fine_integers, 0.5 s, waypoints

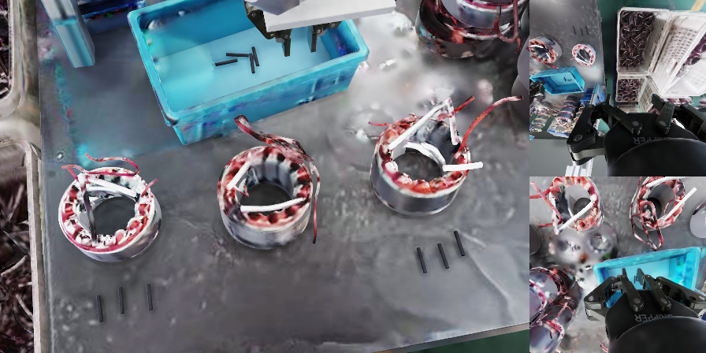R 524 -154 141, -2 2 -100, 6 100 2, 29. L 348 353 394, 47 0 -88, 2 100 1, 88. Camera -1 4 856, 44 -8 -89, -25 -97 -3
52405,-15373,14131,-998,-31160,-290,2863,34824,35323,39385,268,26561,110,8840

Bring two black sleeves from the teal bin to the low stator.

58989,-11199,10661,-1473,-31376,-72,2865,34824,35322,39384,268,26560,110,8840
